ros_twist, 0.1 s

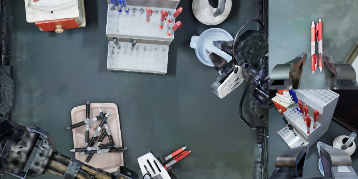R 108 -180 264, 60 54 -59, 67 -75 -1, 16. L -205 -100 53, 13 -24 -96, -86 -51 1, 27. Camera 1 1 852, 2 -1 -100, 1 -100 1

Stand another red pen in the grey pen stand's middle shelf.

right_twist: {linear: {x: 0.000, y: 0.000, z: 0.000}, angular: {x: 0.00, y: 0.00, z: 0.00}}
right_gripper: {position: 0.015}
left_twist: {linear: {x: -0.003, y: 0.006, z: 0.002}, angular: {x: 0.00, y: 0.00, z: 0.00}}
left_gripper: {position: 0.027}
